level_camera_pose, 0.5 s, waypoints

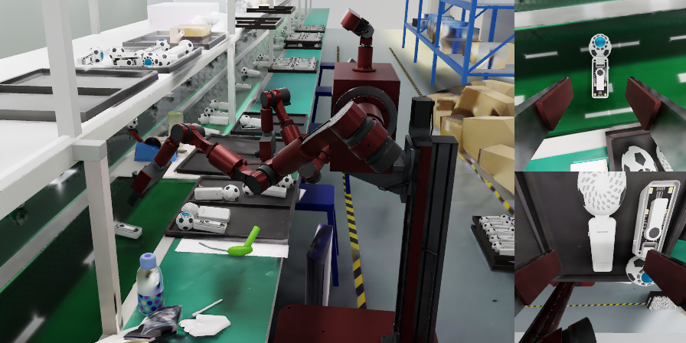R 47 751 2061, 5 100 -1, 14 0 99, 92. L -403 720 1719, -56 82 15, 27 1 96, 60. Camera 861, 0 34 94, 100 0 0
R512688765505600499514500599092 L399680680444582515527501596060

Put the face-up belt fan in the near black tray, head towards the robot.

L400687680444582515527501596068
